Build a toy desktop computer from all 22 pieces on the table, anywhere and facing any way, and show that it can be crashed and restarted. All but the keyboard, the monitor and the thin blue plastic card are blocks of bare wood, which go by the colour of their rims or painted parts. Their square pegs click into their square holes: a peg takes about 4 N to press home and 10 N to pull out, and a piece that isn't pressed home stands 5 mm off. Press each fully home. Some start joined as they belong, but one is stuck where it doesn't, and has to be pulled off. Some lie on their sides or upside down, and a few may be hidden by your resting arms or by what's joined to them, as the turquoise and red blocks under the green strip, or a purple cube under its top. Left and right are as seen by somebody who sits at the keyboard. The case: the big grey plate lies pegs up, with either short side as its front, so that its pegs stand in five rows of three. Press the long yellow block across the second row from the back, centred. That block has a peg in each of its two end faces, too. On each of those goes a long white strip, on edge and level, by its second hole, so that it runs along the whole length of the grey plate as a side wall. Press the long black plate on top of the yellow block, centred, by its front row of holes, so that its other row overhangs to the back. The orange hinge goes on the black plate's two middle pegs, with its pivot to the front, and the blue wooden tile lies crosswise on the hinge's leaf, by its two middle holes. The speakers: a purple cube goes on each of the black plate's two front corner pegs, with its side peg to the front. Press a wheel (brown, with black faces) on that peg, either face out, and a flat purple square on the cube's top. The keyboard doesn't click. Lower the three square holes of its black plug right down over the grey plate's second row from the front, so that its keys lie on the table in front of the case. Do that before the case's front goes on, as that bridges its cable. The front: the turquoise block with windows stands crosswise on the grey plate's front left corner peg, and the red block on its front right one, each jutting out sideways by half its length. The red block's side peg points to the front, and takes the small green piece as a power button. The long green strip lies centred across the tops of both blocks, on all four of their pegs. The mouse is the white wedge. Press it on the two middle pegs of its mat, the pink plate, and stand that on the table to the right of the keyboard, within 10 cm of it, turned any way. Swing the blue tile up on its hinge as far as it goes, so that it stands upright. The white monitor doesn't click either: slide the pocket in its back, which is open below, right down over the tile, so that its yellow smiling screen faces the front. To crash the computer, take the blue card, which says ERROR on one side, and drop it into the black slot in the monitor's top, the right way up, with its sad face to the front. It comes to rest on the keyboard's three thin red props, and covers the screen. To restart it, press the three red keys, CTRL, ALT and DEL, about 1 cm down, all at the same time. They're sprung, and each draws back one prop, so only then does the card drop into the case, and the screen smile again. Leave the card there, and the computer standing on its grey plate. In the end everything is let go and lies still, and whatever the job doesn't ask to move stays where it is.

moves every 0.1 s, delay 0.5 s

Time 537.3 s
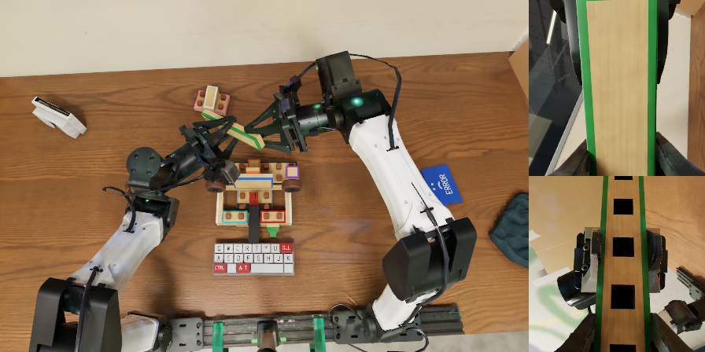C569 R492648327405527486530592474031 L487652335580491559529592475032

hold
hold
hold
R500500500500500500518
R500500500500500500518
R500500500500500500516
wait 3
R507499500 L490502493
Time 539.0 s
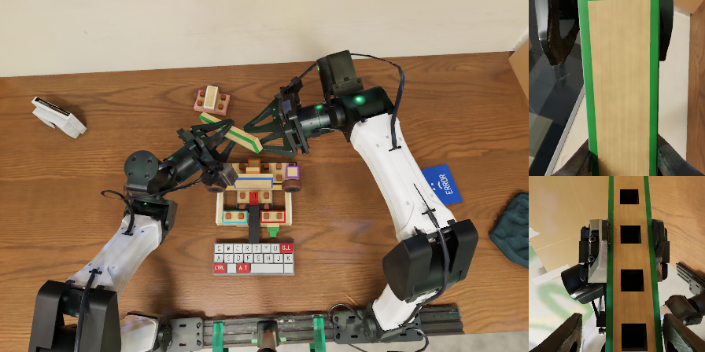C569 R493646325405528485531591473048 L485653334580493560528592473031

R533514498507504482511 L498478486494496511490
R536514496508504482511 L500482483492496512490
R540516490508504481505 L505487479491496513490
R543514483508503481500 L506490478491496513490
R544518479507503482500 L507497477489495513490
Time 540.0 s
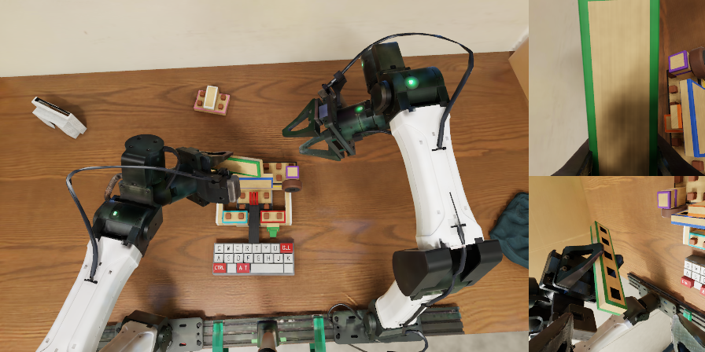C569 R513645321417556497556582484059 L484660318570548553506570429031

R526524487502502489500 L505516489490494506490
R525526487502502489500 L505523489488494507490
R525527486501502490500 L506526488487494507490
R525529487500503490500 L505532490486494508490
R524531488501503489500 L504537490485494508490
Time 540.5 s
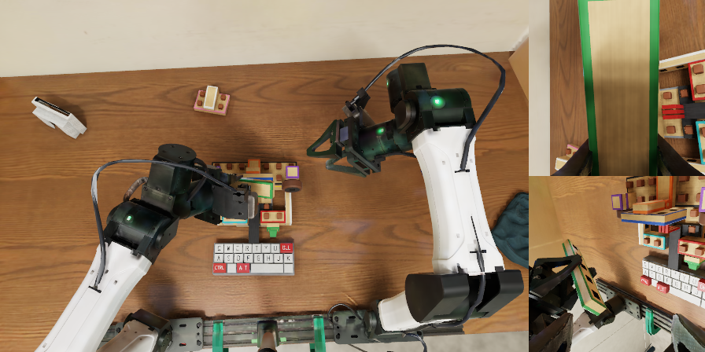C569 R525653315426567502567573488059 L488667309559567545497557418031

R523532487500503489500 L503541490484494508490
R522533487500503489500 L502544491484494509490
R522535487500503489500 L500548492482494510490
R521534487499503489500 L499548492482495510490
R520535487499503488500 L498544497482495510490
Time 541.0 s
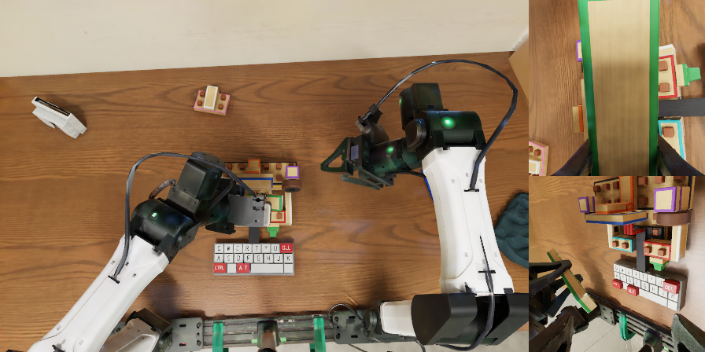C569 R532661312433574507574567491059 L491678304550579536495544410031

R519534489499503488500 L499536500484495509490
R517532489499504488500 L501528505487496507490
R515526490498503491500 L503513507492496503490
R512520491498504492500 L502509507495497501490
R510517492498503492500 L501508506496497501490
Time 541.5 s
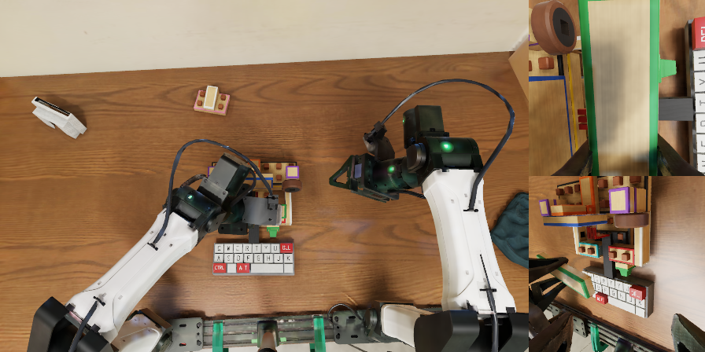C569 R538671309442581513581559493059 L493695302537591520495524403031

R509515492498504492500 L501509505496498500490
R508515493497504493500 L502507505497498500490
R506514493496504494500 L502505506498498499490
R506514493496504495500 L502504507498498499490
R506514492497504495500 L502505507498497499490
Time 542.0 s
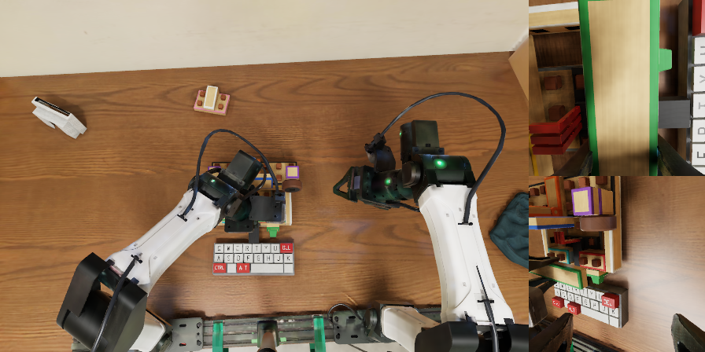C569 R542679308451585517586551494059 L493707303528596507496509400031

R506513492497504495500 L502505507498497499490
R505512492496503495500 L501503506498497499490
R505511493496503496500 L501500506499498499490
R504510494496503497500 L501497506499498498490
R504510494496503498500 L501496506500498498490
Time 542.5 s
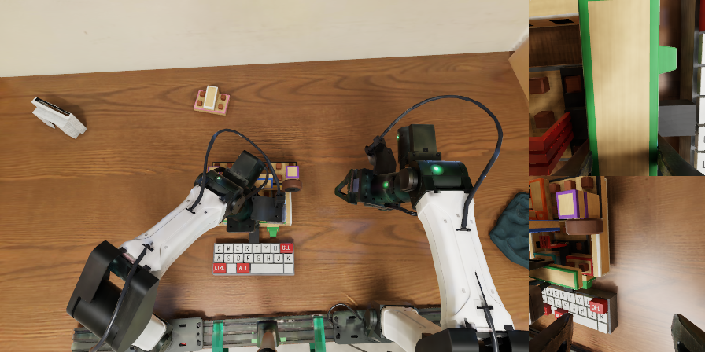C569 R543681308456588519589546495059 L493711303525597504496505400031

R504509493496503498500 L501497506500498498490
R504509493496503498500 L501497506499497498490
R504509493496503498500 L501497505499497498490
R504509493496503498500 L500497505499498498490
R504509494496503498500 L500497505499498498490
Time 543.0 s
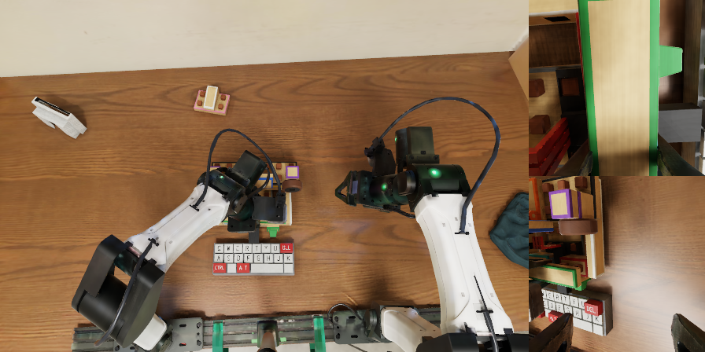C569 R544682307458589520590544494059 L493713303525597502496504400031

R503507495497503498500 L500497505499498498490
R502505497 L501497505499497498490
R502504497 L500497505499497498490
R502503498 L500497505499498498490
R501503498 L501497505499498498490
R501503498 L500497505499498498490
R501503498 L500497505499497498490
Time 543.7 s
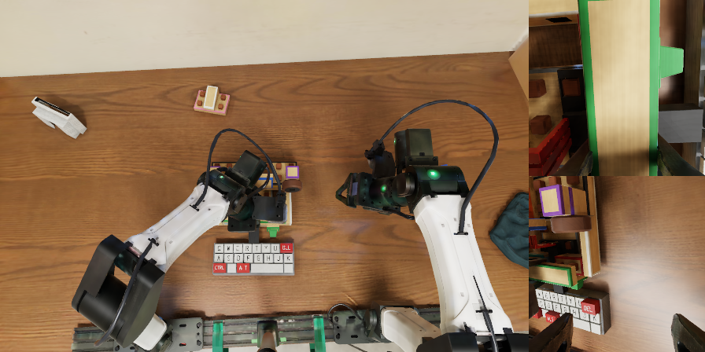C569 R544684306460590519590542492059 L493713303525597503496504400031

R501503498 L500497505499497498490
R501503498 L500497505499498498490
R501502499 L500497505499498498490
L500497505499498498490
L500497505499497498490
L500497505499497498490
L500497505499498498490
L500497505499498498490
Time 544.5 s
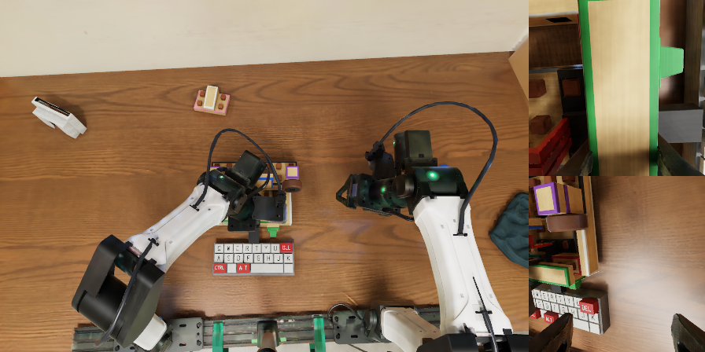C569 R545684306460590519590542491059 L493713303525597503496504400031

L501497505499498498490
L500497505499497498490
L500499506501497499490
L499500508502496500490
L499500506501496500490
L498500503500496500490
L498500502499497500490
L498500501
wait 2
L500501500
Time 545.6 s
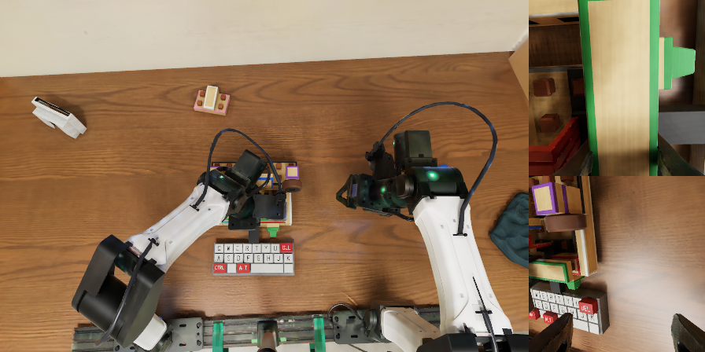C569 R545685306461590519591541490059 L493713305524597505497506400031

L501502499499500500490
L501502499
hold
L500504499
L499507498498500501490
L499507498
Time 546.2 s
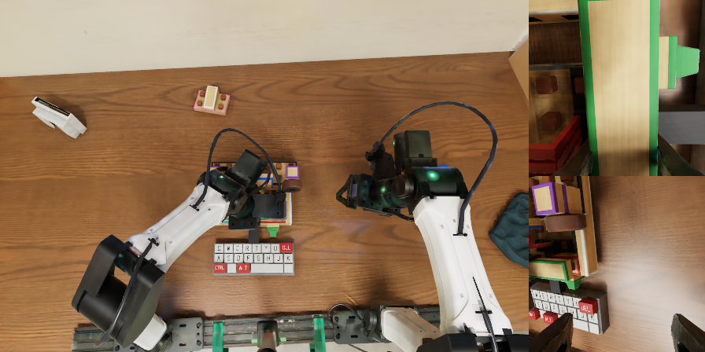C569 R545685306461590519591541490059 L493713305524597506499507400031

L499508498497500501490
L498510498497500502490
L498509498497500502490
L500500500500500500490
L500500500
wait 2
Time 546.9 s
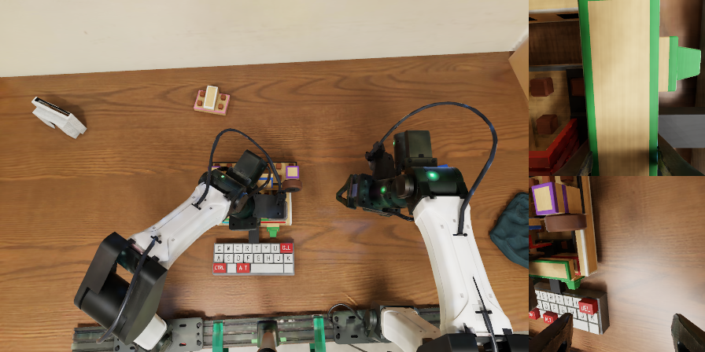C569 R545685306461590519591541490059 L493715305524597505499505400031

L497505499497500500490
L495510497494500500490
L495515495493500501490
L494518493493500503490
L491522491493501505490
L489526490493501506490
L488529489493501507490
L486531487492500508490
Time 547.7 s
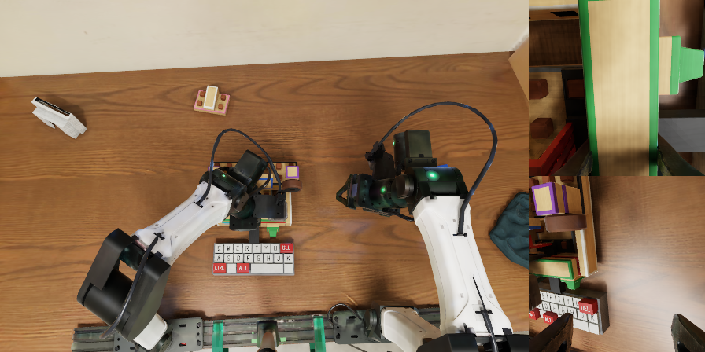C569 R545685306461590519591541490059 L493716305524597503499503400031

L485533487492500509490
L484534486492500509490
L482535485492500510490
L481537484491500511490
L480538483491500512490
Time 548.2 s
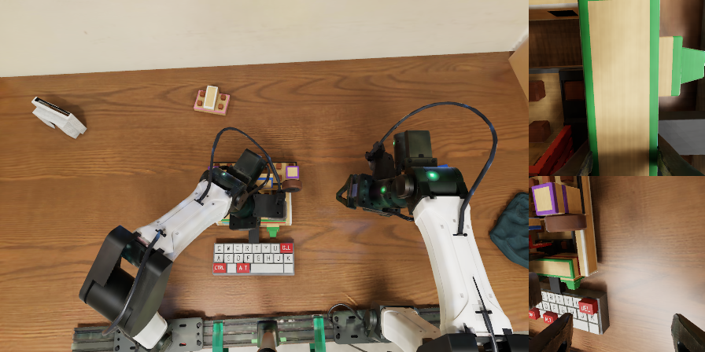C569 R545685306461590519591541490059 L493717305524597501499502400031

L480537484491500509490
L481536484492500506490
L481537483492500508490
L482536483492500509490
L482536484492501513490
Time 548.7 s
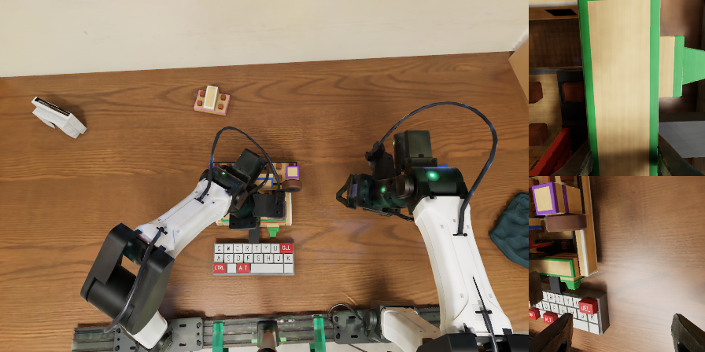C569 R545685306461590519591541490059 L493717305525597500499500400031

L482536484492501516490
L480537484492500514490
L480535485493500511490
L480535485493500511490
L480537484492500512490
L480538484492500512490
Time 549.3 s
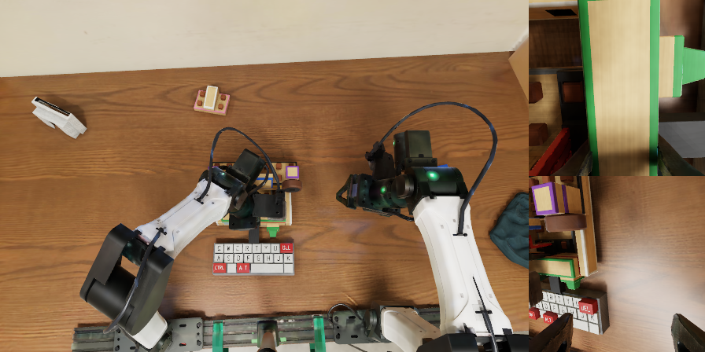C569 R545685306461590519591541490059 L493717305525597500499500400031

L480537484492500511490
L480537484492500511490
L480537484492500511490
L480537484492500512490
L480537484492500512490
L486526489494500508490
L491515494497500505490
L497506498499500502490
L503496502501500499490
L502496503501500499514
L501497503501500499508
L502497503501500499506
L502497503
L502497503
L502497503
L502497502
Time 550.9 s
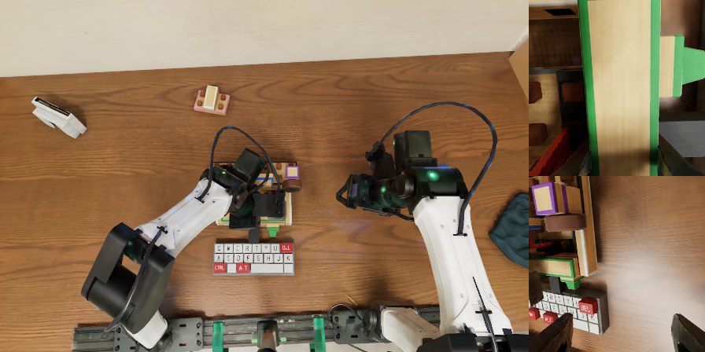C569 R545685306461590519591541490059 L493717305525597499499500400036

L502480504502500499500
L502463505503500499500
L502455503505494498500
L503452501508489496500
L499458497509482496500
L496466495508478496500
L488474495506475497500
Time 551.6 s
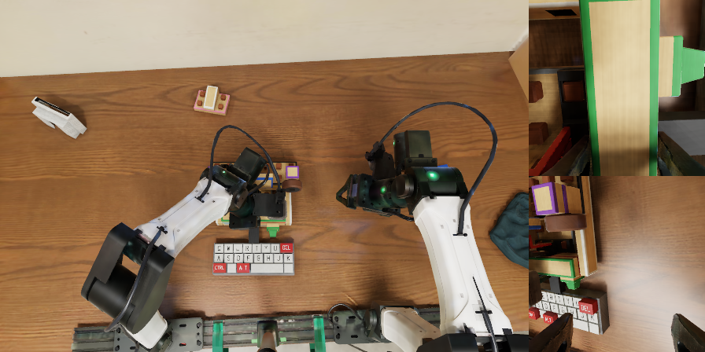C569 R545685306461590519591541490059 L493716305524597499499499400039

L482481496505473498500
L477483501505472498511
L472482505506472497511
L466483510506472497506
L460484515506471498500
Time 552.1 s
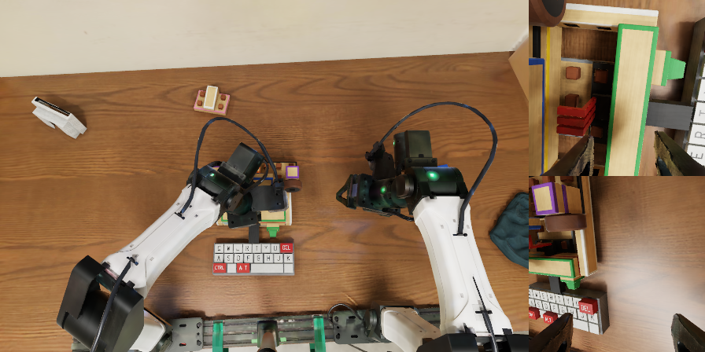C569 R545685306461590519591541490059 L493700305527596512515508402039

L457486519506472498500
L456488519506474499500
L463491514504480499500
L464492514504482499500
L463492517504483499500
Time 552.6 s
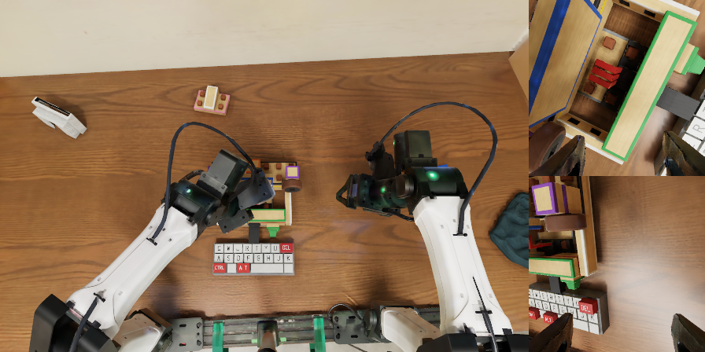C569 R545685306461590519591541490059 L485693307524593528546515413049

L462492517505483499500
L461491519505483499500
L460489520506483499500
L459488521506483499500
L472490515505488499500
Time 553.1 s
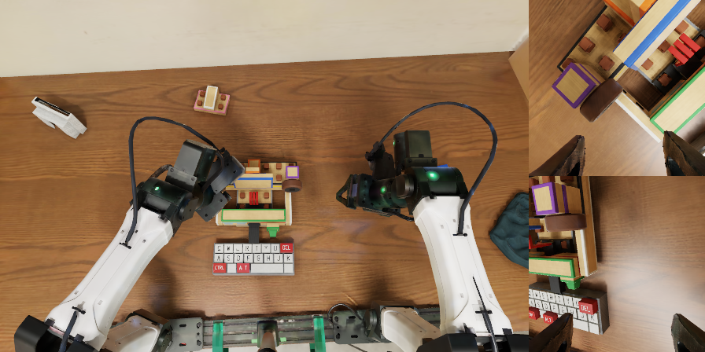C569 R545685306461590519591541490059 L470688315516590540570518431050

L472489517505489499500
L469488522505488499500
L462488526506485499500
L472492520504489499500
L471493519504489499500
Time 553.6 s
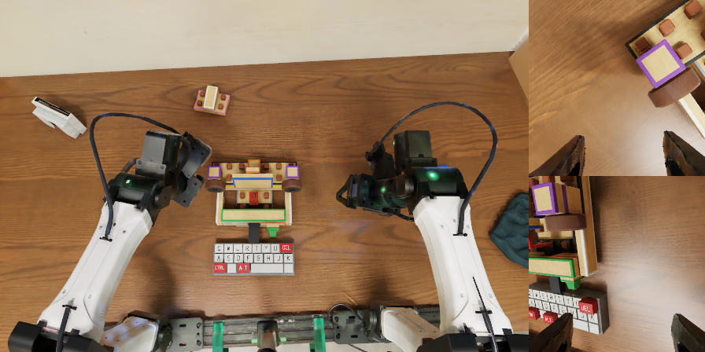C569 R545685306461590519591541490059 L454687323507588547584521449050

L468492523504487499500
L462491527505485499500
L471493520504489499500
L471493519504488499500
L467492521504487499500
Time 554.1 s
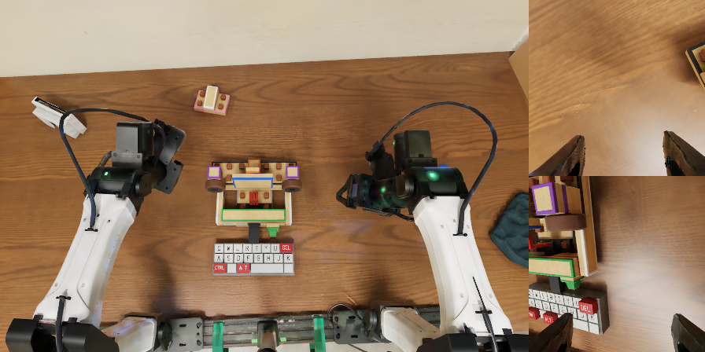C569 R545685306461590519591541490059 L442685330500586552591522464050

L461492526505485499500
L469494519504488499500
L469495519504488499500
L466494522505487499500
L460493526505484499500
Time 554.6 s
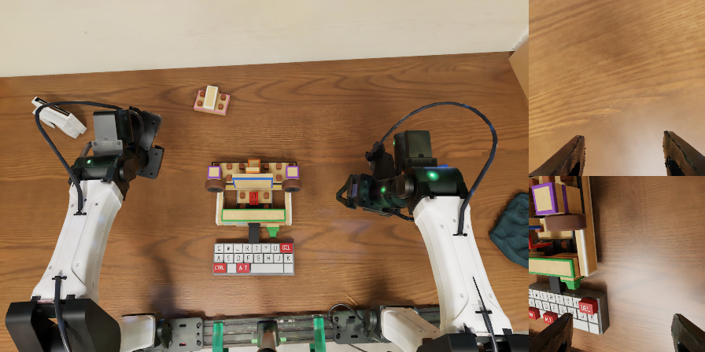C569 R545685306461590519591541490059 L430683337493583555595522479050

L469495518503487499500
L469498518503487499500
L465501520504485499500
L458503524504483499500
L468503515502486499500
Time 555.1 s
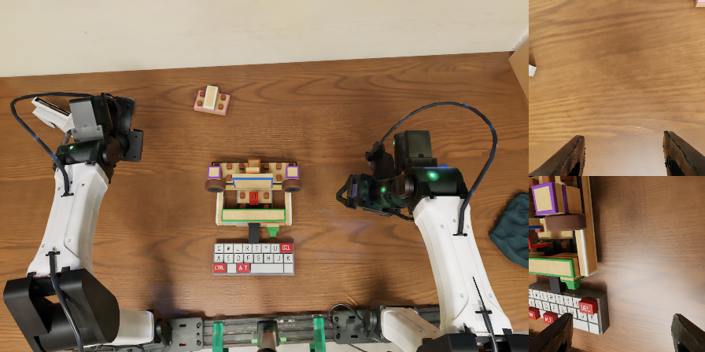C569 R545685306461590519591541490059 L417683346486581557598521495050

L469503516502486499500
L466503519504484499500
L461505521504482499500
L458507520504479499500
L457503522505478499500
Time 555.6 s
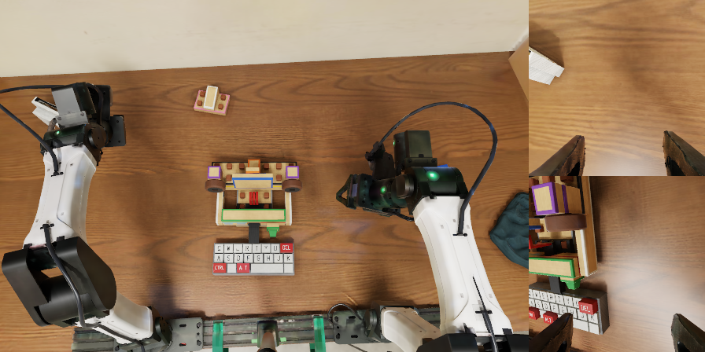C569 R545685306461590519591541490059 L405684354477580556597519513050

L464499518505481500500
L464500516506479499500
L462501517506476499500
L461504517507473498500
L462508513507471498500
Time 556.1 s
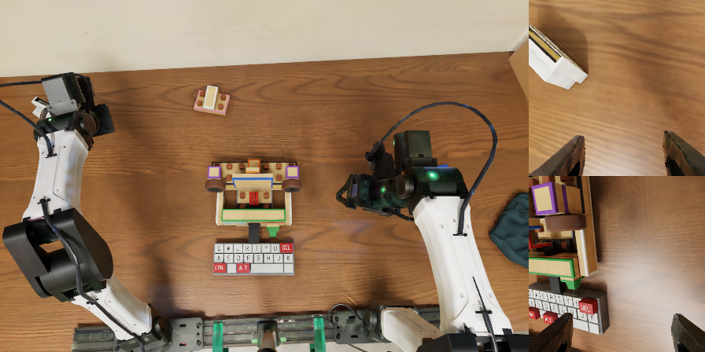C569 R545685306461590519591541490059 L393688362468578554594516532050

L466509509507470498500
L470509507507470499500
L474508504507470499500
L478509501508470499500
L483509500507476500500
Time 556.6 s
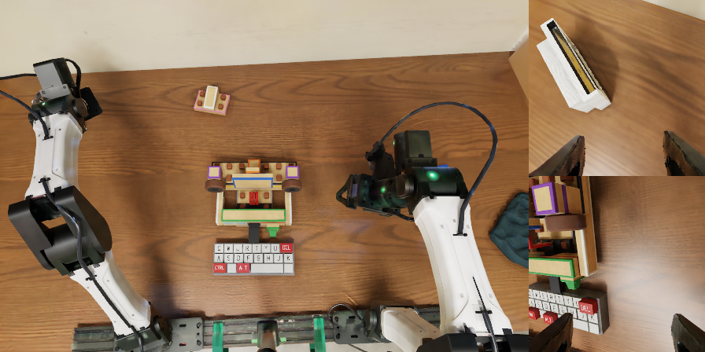C569 R545685306461590519591541490059 L380689371456575550582511556050

L487509499505483500500
L490509499502489501500
L492508499501492501500
L492509499500494501500
L492509499500494501500
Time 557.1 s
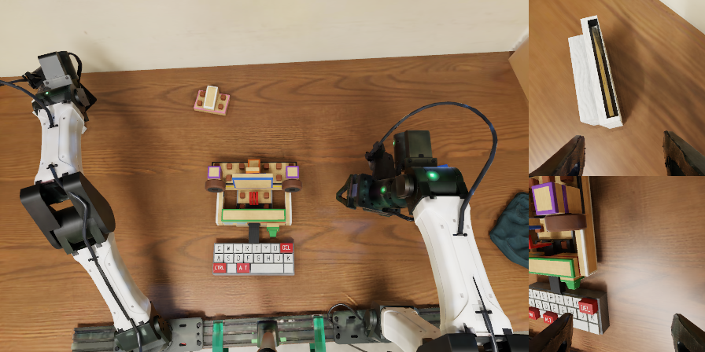C569 R545685306461590519591541490059 L371693374443572539559503581050

L493509500500495501500
L495507500500496502500
L495504499500497502500
L495502499500497502500
L496503498
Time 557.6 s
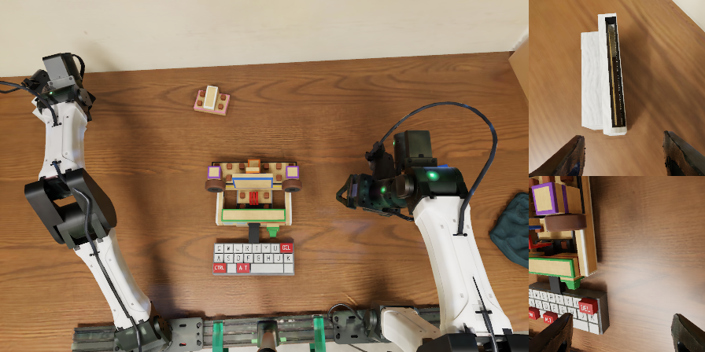C569 R545685306461590519591541490059 L368697374439572535549500587050

L497503498
L497503499
L497503499
L496503498
L496503498
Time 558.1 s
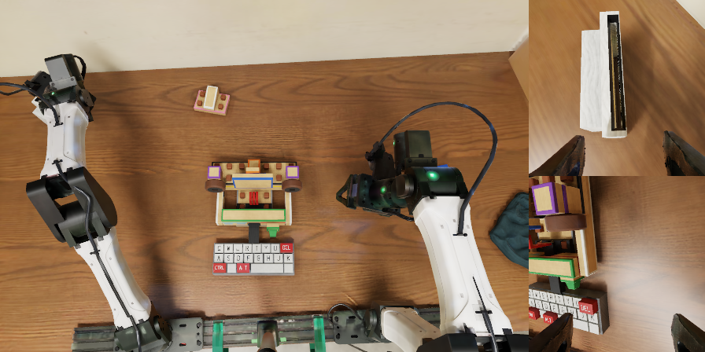C569 R545685306461590519591541490059 L368698374438571534547499588050

L496503498
L497503499
L497503499
L497503499
L497501499
L497501499
L498501499
L498501500
L498501499
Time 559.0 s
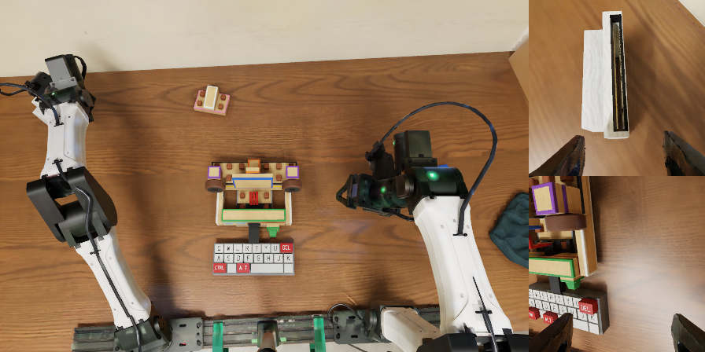C569 R545685306461590519591541490059 L368698374438571533547500588050

L498501499
L498501499
L498501499
L498501499
L498501500
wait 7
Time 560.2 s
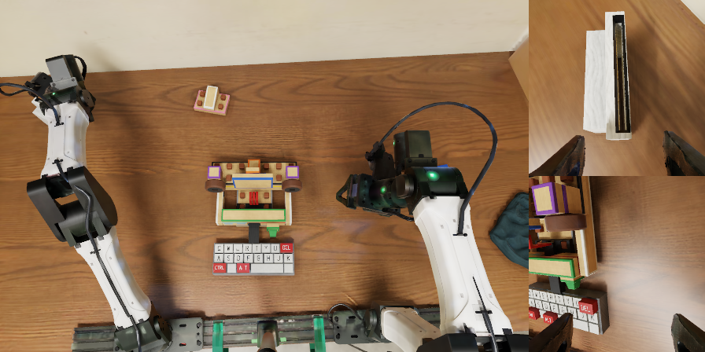C569 R545685306461590519591541490059 L367699374437571532546500589050

hold
hold
hold
hold
L497507501
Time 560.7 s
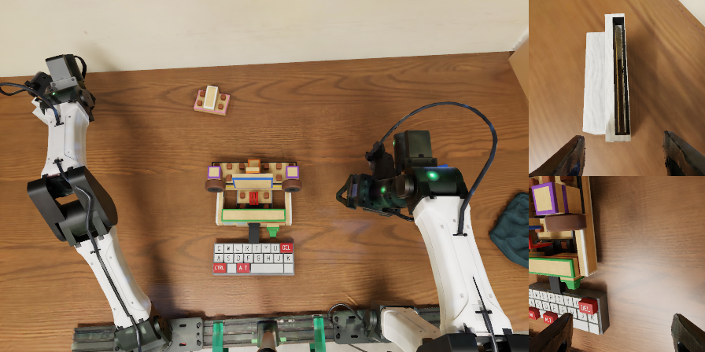C569 R545685306461590519591541490059 L367699374437570532546500589050

L495513501
L494517502
L496515500
L495516498
L494516498
L493517497
L493518496
L493518496
L493519495497500499500
L495518495497501499500
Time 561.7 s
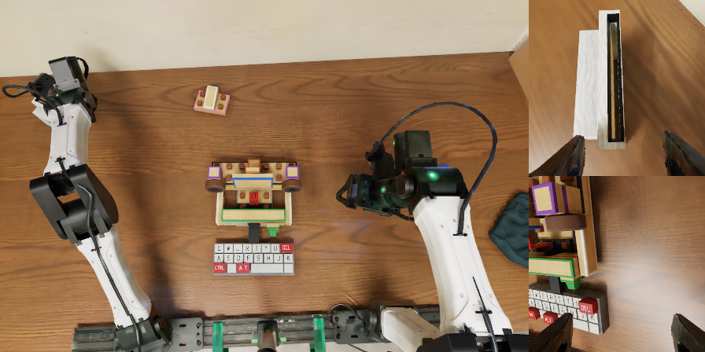C569 R545685306461590519591541490059 L366702376436570533546499589050

L496515495497501499500
L497511495497501499500
L497511495497501499500
L497511495497501499500
L497510495497501499500
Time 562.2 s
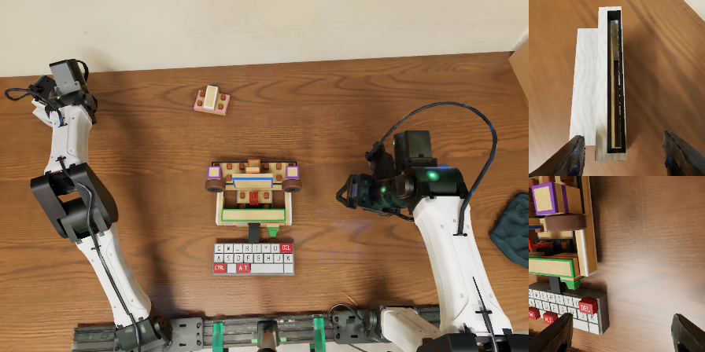C569 R545685306461590519591541490059 L365705377436569533545499589050

L497509495
L497509495
L497509495
L497509495
L497509495
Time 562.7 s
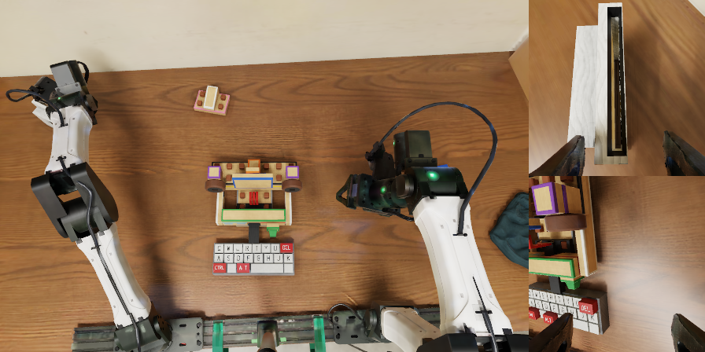C569 R545685306461590519591541490059 L364705377436569533545499589050

L497509495
L498509495
L500508497
L501505499
L502503500
L502503500
L501503500
L502503500
L501503500
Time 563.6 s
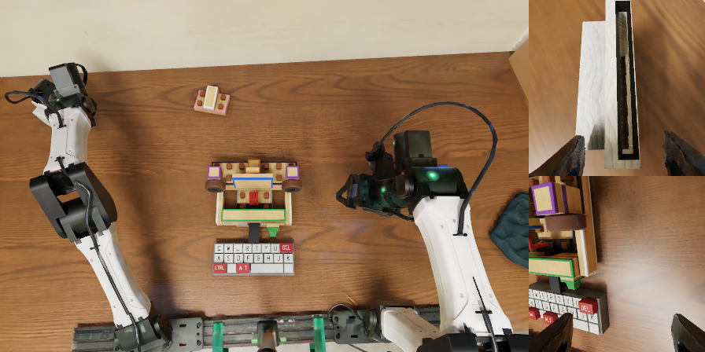C569 R545685306461590519591541490059 L363707375436570531545501589050

L501503500
L502503500
L502503500
L502503500
L501503500
L501503500
L501502500500500499460
L501503500500500499460
L501502500500500500472
L501502500500500500481
L501502500500500499481
L501502500500500499481
L501502500
L501502500
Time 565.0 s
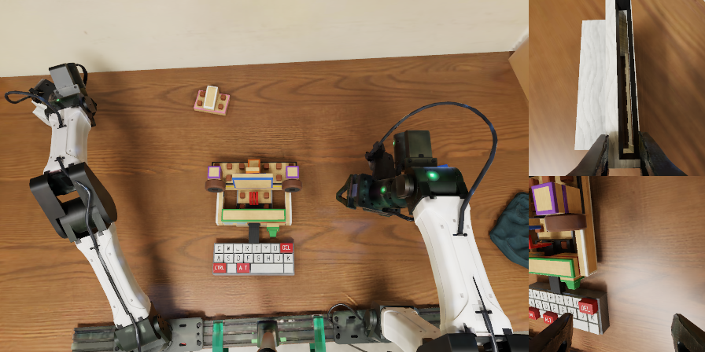C569 R545685306461590519591541490059 L363707375436570532545501589020

L501502500
L501502500
L501502500
L501502500
L501502500
L501502500
L501502500
L501502500
L501502500
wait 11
L499482500502500501490
L498464501505500503490
L498445503507499504490
L497428503509499505490
L496429506511499505490
L496426509512506507490
L497424507512512507490
L496428505511511507490
L499428500508516508490
L503432499507520508490
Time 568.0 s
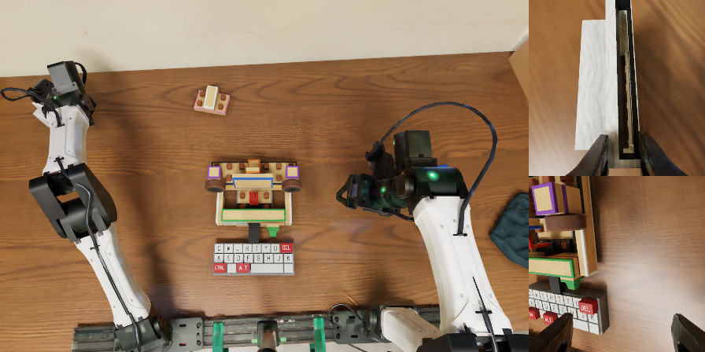C569 R545685306461590519591541490059 L364706374438572530545502589020

L511432495506525508490
L515429495506528508490
L521425493507529509490
L526423492508530509490
L532425488508530509490
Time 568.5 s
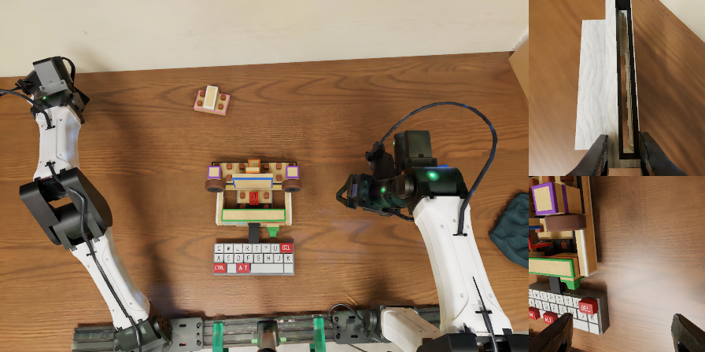C569 R545685306461590519591541490059 L364698376442571541556497583020

L535426487508530509490
L537429485508529509490
L539433484509528508490
L533441485508523508490
L534444484508521507490
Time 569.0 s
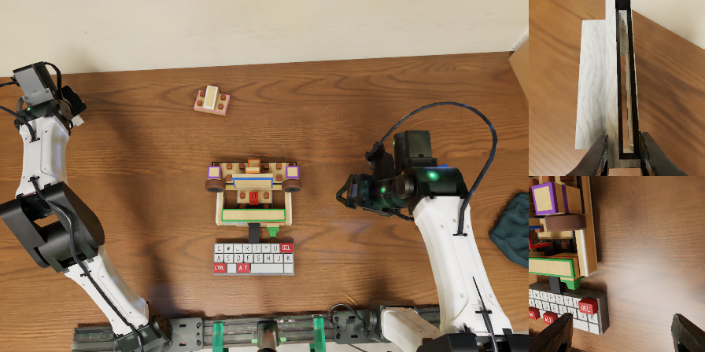C569 R545685306461590519591541490059 L372688372459571557579498561020

L538446482508521507490
L539447482508521507490
L540445482509521507490
L544446482510522507490
L548449481510522507490
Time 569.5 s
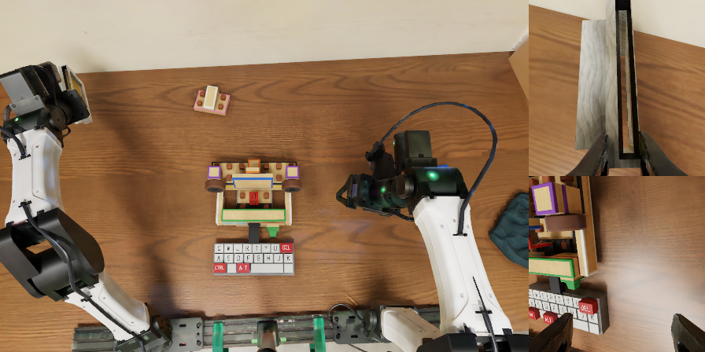C569 R545685306461590519591541490059 L385677366477570568594498534020

L550451480510523507490
L550453479509522506490
L549454478509522506490
L536458484510517506490
L536459483511517506490
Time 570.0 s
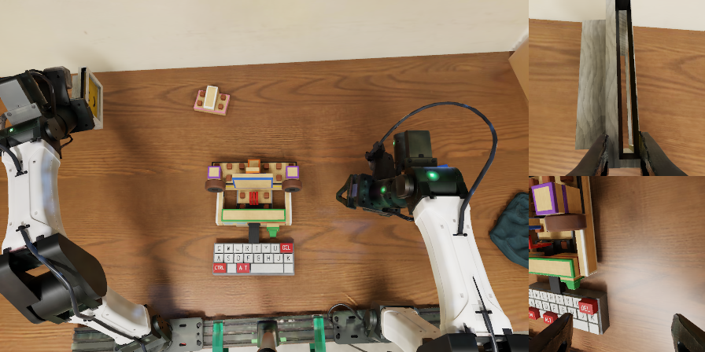C569 R545685306461590519591541490059 L397671359492570571599498513020

L540462480510518505490
L548462476509520505490
L538462483510517505490
L537462482511517504490
L539465479510518504490
